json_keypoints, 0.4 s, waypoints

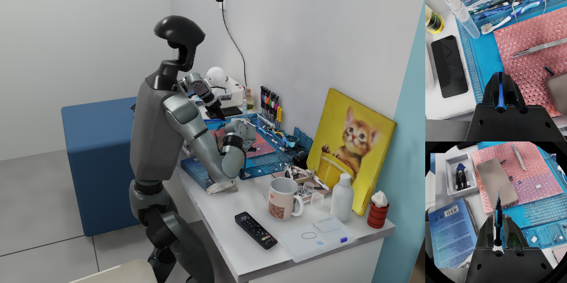R 219 -7 64, 8 69 -72, 97 -23 -11, 14. L 293 287 48, 54 -7 -84, -27 -96 -10, 6. Camera -248 -1051 739, 30 82 -49, 94 -35 0
{"right": {"points": [209.2, -88.9, 150.5, 202.8, -2.6, 65.6, 235.5, -10.5, 62.0]}, "left": {"points": [228.0, 295.3, 148.1, 289.6, 274.8, 46.4, 296.6, 299.4, 48.9]}}

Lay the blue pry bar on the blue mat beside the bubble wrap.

{"right": {"points": [209.1, -89.0, 150.4, 209.5, -4.2, 64.9, 228.8, -8.9, 62.7]}, "left": {"points": [248.0, 280.5, 136.3, 312.2, 289.9, 34.8, 312.1, 309.6, 38.6]}}
